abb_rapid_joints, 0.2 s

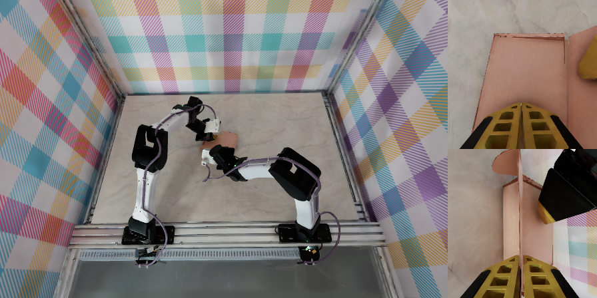R joints 53 111 58 10 31 -46, 352 13 57, 78 18 -60, 63 -16 76, 1. L joints -20 131 103 -47 37 76, 430 47 54, -2 -63 -78, -98 15 -10, 0. Camera -162 0 963, 50 0 -86, -1 -100 -1
T_ROB_R: MoveAbsJ [52.8,111.3,57.7,9.8,30.8,-46.4], vmax, fine, tool0;
T_ROB_R: g_MoveTo 0.8;
T_ROB_L: MoveAbsJ [-19.6,131.2,102.8,-46.7,36.6,75.7], vmax, fine, tool0;
T_ROB_L: g_MoveTo 0.0;

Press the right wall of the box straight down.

T_ROB_R: MoveAbsJ [52.8,110.0,56.6,10.1,29.3,-46.5], vmax, fine, tool0;
T_ROB_R: g_MoveTo 0.0;
T_ROB_L: MoveAbsJ [-17.2,130.1,104.5,-48.9,41.2,76.8], vmax, fine, tool0;
